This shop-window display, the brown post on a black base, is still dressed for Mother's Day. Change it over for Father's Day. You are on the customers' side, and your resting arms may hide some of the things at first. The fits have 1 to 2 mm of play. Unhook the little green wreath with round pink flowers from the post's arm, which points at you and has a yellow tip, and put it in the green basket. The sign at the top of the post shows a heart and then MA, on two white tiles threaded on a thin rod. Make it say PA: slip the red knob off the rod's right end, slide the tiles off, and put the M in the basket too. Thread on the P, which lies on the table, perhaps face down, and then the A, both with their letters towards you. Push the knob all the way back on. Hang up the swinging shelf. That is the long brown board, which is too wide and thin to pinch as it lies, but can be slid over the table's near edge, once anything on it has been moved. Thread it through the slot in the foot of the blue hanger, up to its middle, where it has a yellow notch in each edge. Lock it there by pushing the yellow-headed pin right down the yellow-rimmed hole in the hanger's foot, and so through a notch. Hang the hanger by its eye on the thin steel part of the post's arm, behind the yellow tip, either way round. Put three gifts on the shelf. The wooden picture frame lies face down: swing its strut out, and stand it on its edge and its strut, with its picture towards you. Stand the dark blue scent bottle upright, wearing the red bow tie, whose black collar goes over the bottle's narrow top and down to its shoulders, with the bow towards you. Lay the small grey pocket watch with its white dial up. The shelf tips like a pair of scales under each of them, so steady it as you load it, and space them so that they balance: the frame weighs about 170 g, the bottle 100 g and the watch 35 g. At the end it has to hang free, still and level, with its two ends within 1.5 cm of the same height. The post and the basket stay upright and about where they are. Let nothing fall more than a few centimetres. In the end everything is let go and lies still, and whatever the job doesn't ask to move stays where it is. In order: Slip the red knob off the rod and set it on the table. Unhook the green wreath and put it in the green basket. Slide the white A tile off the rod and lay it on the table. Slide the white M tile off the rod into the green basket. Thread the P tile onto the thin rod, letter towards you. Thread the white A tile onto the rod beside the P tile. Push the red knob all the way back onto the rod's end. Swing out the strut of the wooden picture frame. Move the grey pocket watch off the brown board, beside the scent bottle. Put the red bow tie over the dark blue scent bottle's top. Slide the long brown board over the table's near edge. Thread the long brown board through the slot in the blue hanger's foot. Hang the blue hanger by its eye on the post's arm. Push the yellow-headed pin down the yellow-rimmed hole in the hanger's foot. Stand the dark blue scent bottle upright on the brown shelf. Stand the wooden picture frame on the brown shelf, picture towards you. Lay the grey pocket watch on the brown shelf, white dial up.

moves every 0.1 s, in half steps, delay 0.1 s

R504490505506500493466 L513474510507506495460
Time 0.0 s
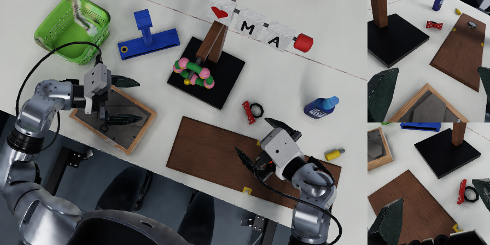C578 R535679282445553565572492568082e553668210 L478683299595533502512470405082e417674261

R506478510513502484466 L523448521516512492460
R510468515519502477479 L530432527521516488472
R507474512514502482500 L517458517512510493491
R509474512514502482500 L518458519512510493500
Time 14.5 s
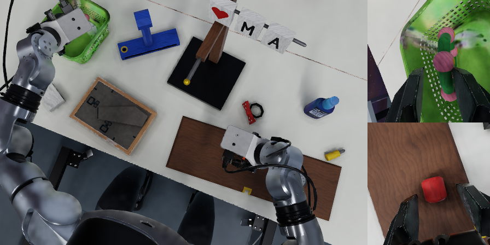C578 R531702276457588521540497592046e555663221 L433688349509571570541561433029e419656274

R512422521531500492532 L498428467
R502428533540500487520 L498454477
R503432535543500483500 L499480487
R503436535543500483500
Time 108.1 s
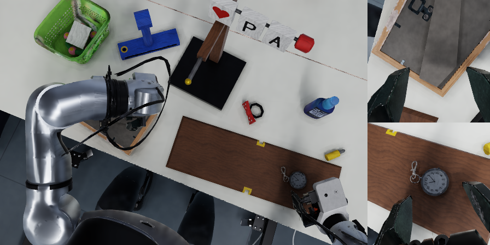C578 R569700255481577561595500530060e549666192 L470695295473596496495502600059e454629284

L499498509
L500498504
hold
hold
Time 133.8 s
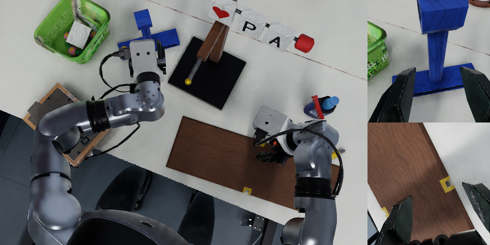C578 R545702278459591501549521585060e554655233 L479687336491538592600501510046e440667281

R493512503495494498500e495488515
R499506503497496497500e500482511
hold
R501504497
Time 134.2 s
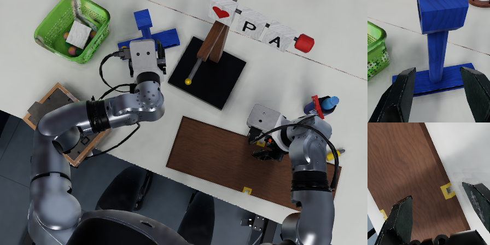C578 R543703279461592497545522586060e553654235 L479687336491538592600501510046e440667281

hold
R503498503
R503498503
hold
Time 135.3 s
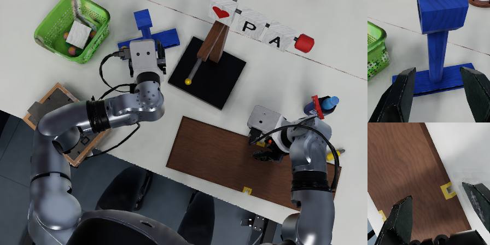C578 R544705279460592498546522586060e553654235 L479687336491538592600501510046e440667281

R498518490
R497510482
R495504481
R493502481e509486486
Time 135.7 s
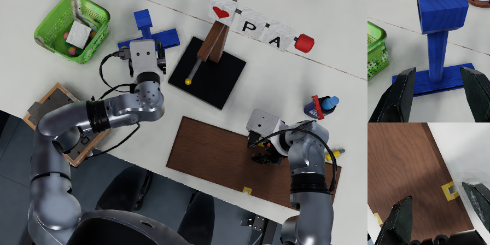C578 R544707276461592498547522586060e554655234 L479687336491538592600501510046e440667281

R492500484e508484488
R492504480
R486504471
R485504463
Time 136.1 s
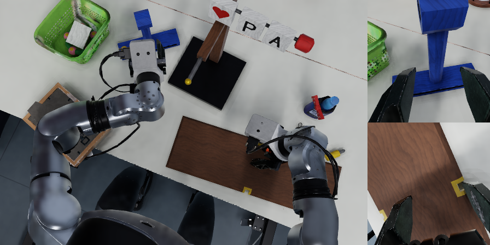C578 R543707274461592499547521586060e555653230 L479687336491538592600501510046e440667281

R481504452
R478504450
R478504449
R479506446494498502500
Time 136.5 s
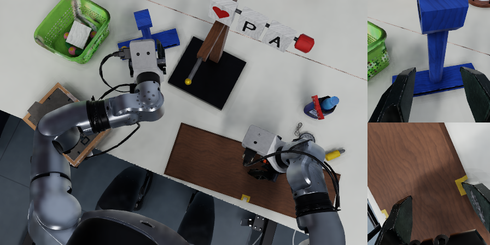C578 R541707268462592500547519586060e557651224 L479687336491538592600501510046e440667281

R480506448495498504500
R480506454495498504500
R483506462494498502500
R486506471494500502500
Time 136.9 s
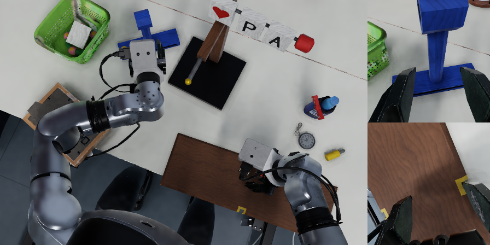C578 R539707261462592500547519586060e558649219 L479687336491538592600501510046e440667281

R489506472494500502500
R490506474494500502500
R489506472494500502500
R491506471494500502500
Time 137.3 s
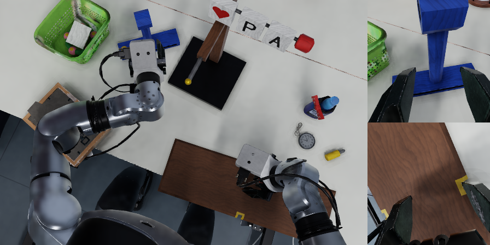C578 R538707259462592501547519586060e559648217 L479687336491538592600501510046e440667281

R490506469494500502500
R492506473494500502500
R492506480494500502500
R494506485494500502500
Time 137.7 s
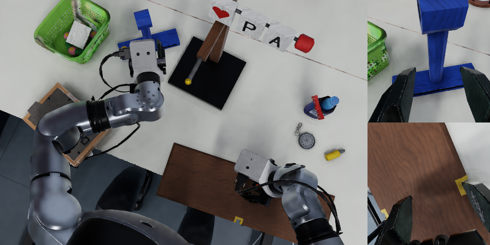C578 R537707257462592501547519586060e559647215 L479687336491538592600501510046e440667281

R495506487494500502500
R495506487494500502500
R495506487494500502500
R495506487494498502500
R496506489494498502500
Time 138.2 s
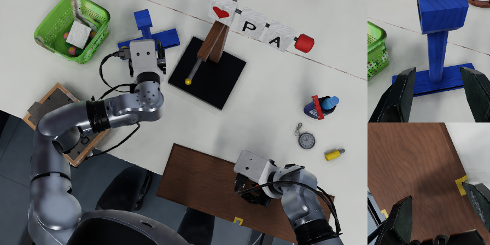C578 R537707256462592501547519586060e559647215 L479687336491538592600501510046e440667281

R496504491494500502500
R496504491
R496504491
R497504493
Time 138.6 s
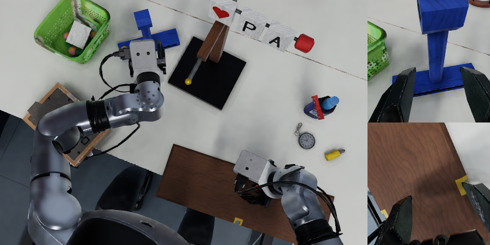C578 R537707256461592500547519586060e559647215 L479687336491538592600501510046e440667281

R497504493
R497504493
R497504493
R497504493
R497504493
R497504493
R497504493
R497504493
R501500502
R504496511
R508492520
R512490530
R512466525511498500494
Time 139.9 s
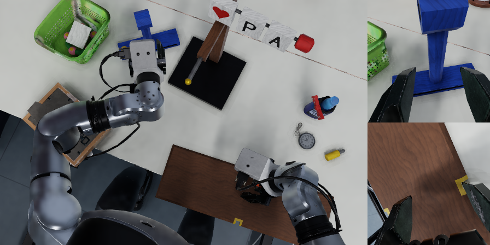C578 R536706257458591495546526585060e559647216 L479687336491538592600501510046e440667281

R514442518520496501494
R518450512533492507488
R512472515543488515488
R516490513550488517488
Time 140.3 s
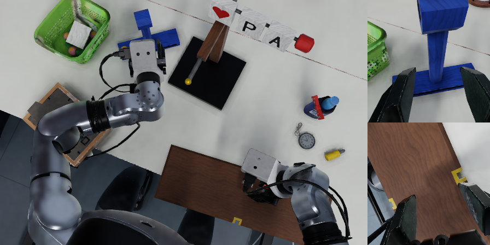C578 R538701255454589501541521589045e559644212 L479687336491538592600501510046e440667281

R524490516555490515489
R524488512558492512493
R524486508558492512500
R525484499558496510500
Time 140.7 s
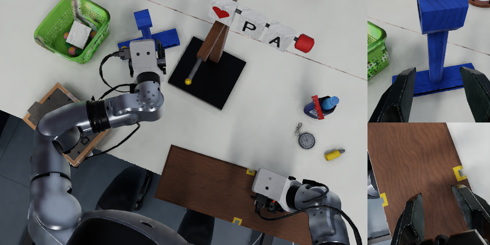C578 R541702253445580521536500593035e558643206 L479687336491538592600501510046e440667281

R526484490558498510500
R528482478555500504500
R527482470556500500500
R524480458554504494500
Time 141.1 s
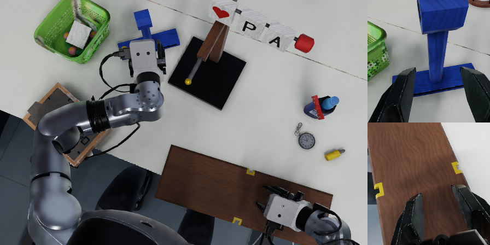C578 R544702248440567544538475589035e557643202 L479687336491538592600501510046e440667281

R523480450553506492500
R519478445549508487500
R517480444545510482500
R513482445541512478500
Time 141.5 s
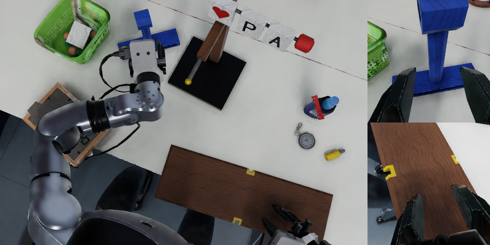C578 R548700237449556565544451576035e556642198 L479687336491538592600501510046e440667281

R509482451541512473500
R505486459540514469500
R504490460537514468500
R502494463535516469500
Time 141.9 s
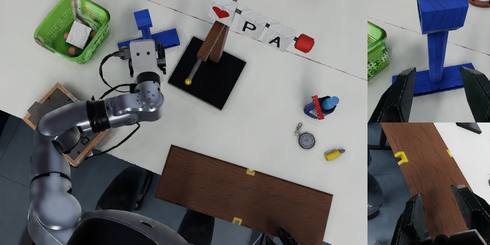C578 R549699229465547581541430558035e555638196 L479687336491538592600501510046e440667281

R500498461531518469500
R498504467529518469500
R495506470528520467500
R495508476528520467500
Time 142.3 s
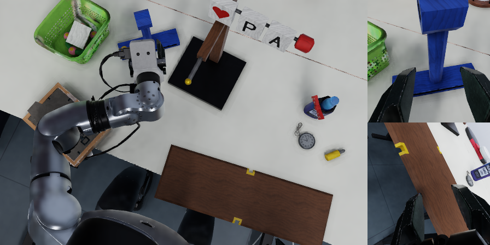C578 R548700224483535592532414539035e553640191 L479687336491538592600501510046e440667281

R495510481526520468500e474534444
R493514488526520468500e465540439
R493514498528518467500
R493516509527514466500
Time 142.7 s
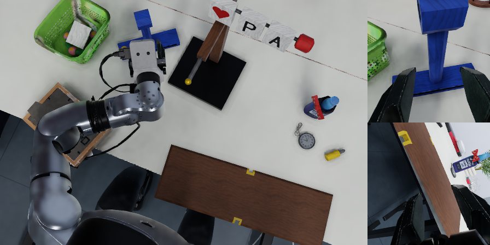C578 R547702222504521598521404519035e548648183 L479687336491538592600501510046e440667281

R491520504521514470500
R489516500515508479500
R489512500511504485500
R487510499510502487500e467528481
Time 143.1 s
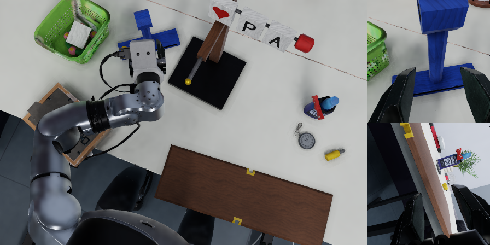C578 R547706224516508598508401507035e542656178 L479687336491538592600501510046e440667281

R487512501508504488500e464530480
R488510503510504487500
R490510506510502487500
R489508500507500491500
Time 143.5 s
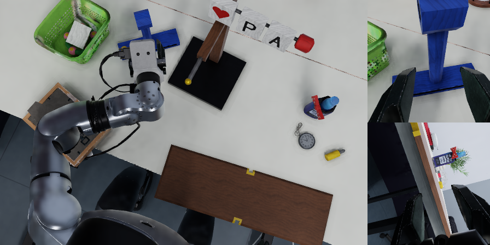C578 R546708225522501598502400500035e537661176 L479687336491538592600501510046e440667281

R490502495502496495500
R489500494
R490498495
R490498495
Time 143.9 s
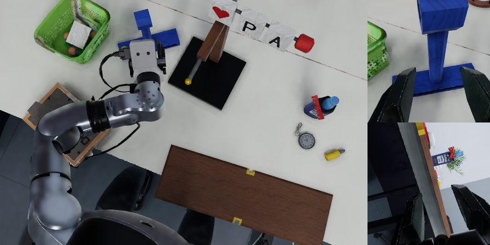C578 R546708225523499597500400499035e536663176 L479687336491538592600501510046e440667281

R490498495
R490500495
R494500496
hold
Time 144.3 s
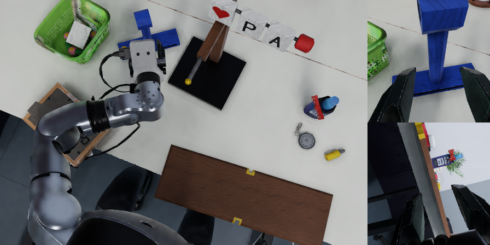C578 R545708225521499598499400499035e536663176 L479687336491538592600501510046e440667281

hold
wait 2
R503500525 L499504509500494500500
R506500543 L498506518500488500500
R508498553501498502500 L496508523500484500500
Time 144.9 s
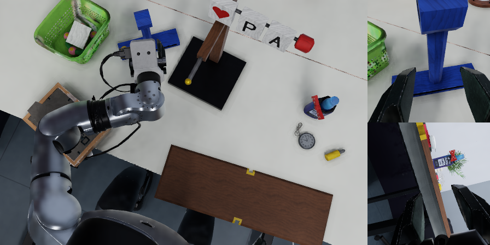C578 R545708228520500598500400500035e536663176 L480687337488538592599501512046e441667281

R508498546 L495506519502486499500
R507498534 L493506516502490499500
R506498521502500499481 L496504517502490499500
R506498515502500499481 L497504519502490499500
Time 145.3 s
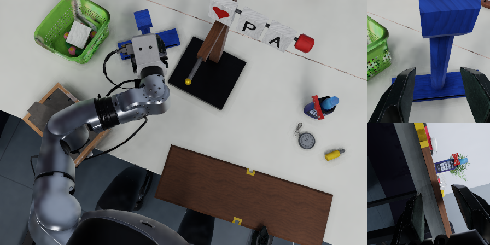C578 R546709233518500598501400500027e538664178 L478689340482538591598501520046e445667281

R506496510502502499489 L499504520500488500500
R506498509e491504495 L495504519500488500500
R506496509e491504495 L497506519500488500500
R502496510 L494504513502492499500
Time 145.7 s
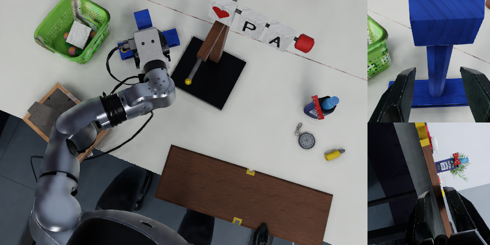C578 R546709234519500598500400500016e538665178 L478689343476538589597500526046e449667282

R503496507502500499484 L497504510503496501483
R502496506502500499484 L497500510503498501483
R502498506502500499494 L498502507501500502462
R502500506500500500494 L501500504500500500470
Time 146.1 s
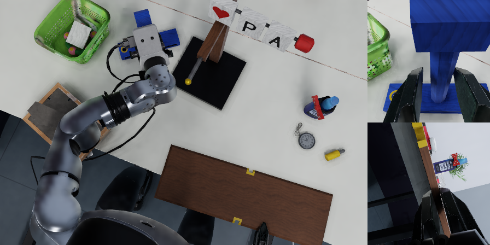C578 R547708234519500598500400500007e537665177 L478690345474537589596500528020e450667282

R501500504500500500494 L503500501500500500481
L502500499500500500481
L503500501500502500481
hold
